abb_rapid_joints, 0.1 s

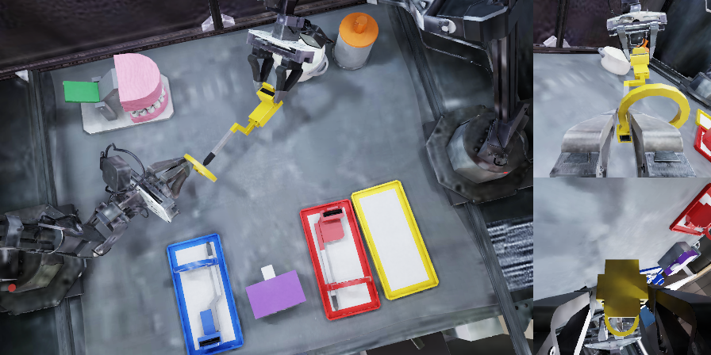R joints -47 30 -7 47 89 99, 197 -66 112, -70 34 -63, -70 -51 50, 44. L joints -6 9 69 -42 -70 -15, 100 121 98, 54 -82 -19, -72 -57 39, 8. Camera -159 20 887, 24 -5 -97, -23 -97 -1
T_ROB_R: MoveAbsJ [-47.4,30.4,-6.5,46.7,89.2,98.5], vmax, fine, tool0;
T_ROB_R: g_MoveTo 43.6;
T_ROB_L: MoveAbsJ [-6.2,9.2,68.9,-42.4,-70.2,-15.2], vmax, fine, tool0;
T_ROB_L: g_MoveTo 7.8;

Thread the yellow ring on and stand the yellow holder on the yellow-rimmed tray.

T_ROB_R: g_MoveTo 0.0;
T_ROB_L: MoveAbsJ [-5.0,9.5,67.9,-41.2,-69.8,-16.2], vmax, fine, tool0;
T_ROB_L: g_MoveTo 0.0;
